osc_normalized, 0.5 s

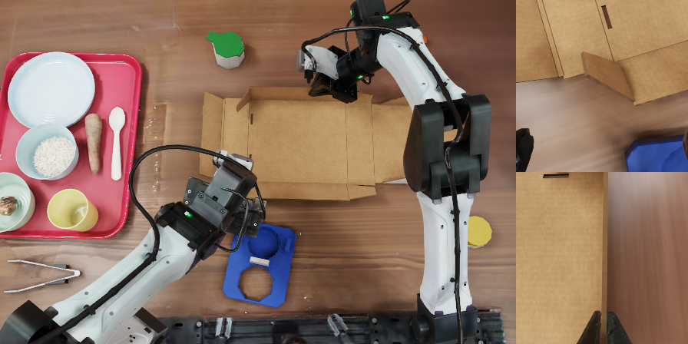R 478 -79 43, -1 58 -82, 100 -5 -6, 2. L 242 96 76, 42 -15 -90, -33 -94 1, 93. Camera 45 44 905, 29 0 -96, -2 -100 -1

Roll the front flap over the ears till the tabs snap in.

[0.000, 0.000, 0.000, 0.000, 0.000, 0.000, 1.00, 0.000, 0.010, -0.084, -0.076, -0.017, -0.046, -0.99]
